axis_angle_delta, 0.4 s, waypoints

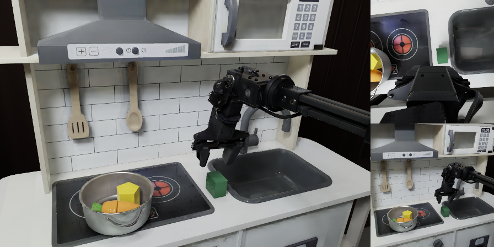R 306 29 94, 30 0 -95, -14 -99 -4, 38. Camera -101 287 351, 83 -40 -38, -42 -91 4

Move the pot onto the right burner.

position: -0.2 6.0 0.0; rotation: 0.59 0.66 -0.45 5.7; gripper: 3.0
